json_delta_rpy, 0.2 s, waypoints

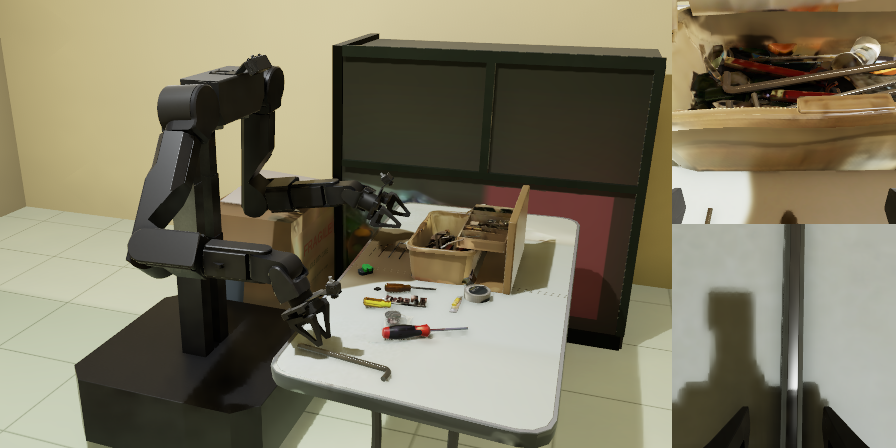R 430 -417 39, 53 -7 -85, -13 -99 0, 36. L 437 230 98, 92 -1 -38, -1 -100 0, 99. Camera 936 -1734 818, -32 88 -34, 94 34 0

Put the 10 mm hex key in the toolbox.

{"right": {"position": {"x": -5.7, "y": -0.6, "z": -24.6}, "rotation": {"roll": 0.5, "pitch": 2.0, "yaw": -1.0}, "grip": 0.38}, "left": {"position": {"x": -1.0, "y": 1.0, "z": -2.0}}}
